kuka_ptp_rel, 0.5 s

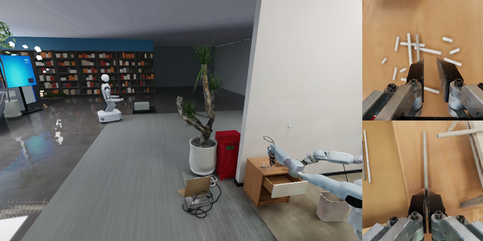R joints 28 57 -69 72 51 -24 -34, 678 -12 391, 38 56 -74, 93 -25 28, 3. L joints -32 -60 66 -45 -18 -1 65, 751 193 425, 35 -30 -89, -90 16 -41, 16. Camera -629 1500 1481, 93 -20 -32, -22 -98 0

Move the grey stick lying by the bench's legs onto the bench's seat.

R: PTP_REL {A1 3.74, A2 -4.14, A3 1.61, A4 15.85, A5 24.32, A6 -16.80, A7 27.15}
R: GRIP(0.0)
L: PTP_REL {A1 0.56, A2 0.24, A3 0.03, A4 3.26, A5 0.42, A6 -3.13, A7 -0.92}
L: GRIP(16.3)
